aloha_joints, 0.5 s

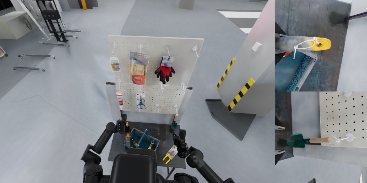R joints 21 -64 -3 -136 -80 24 -49, 449 -309 337, 87 -5 -50, -6 -100 0, 36. L joints -34 25 -31 -87 118 59 80, 493 131 227, 29 -13 -95, 7 -98 16, 22. Camera -113 -1 1406, 70 4 -71, 6 -100 0
[-0.600, 0.442, -0.534, -1.510, 2.059, 1.021, 1.392, 0.21, 0.366, -1.121, -0.046, -2.380, -1.399, 0.427, -0.851, 0.34]

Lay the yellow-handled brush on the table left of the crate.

[-0.598, 0.591, -0.593, -1.450, 2.179, 1.000, 1.384, 0.00, 0.366, -1.121, -0.046, -2.380, -1.399, 0.427, -0.851, 0.34]
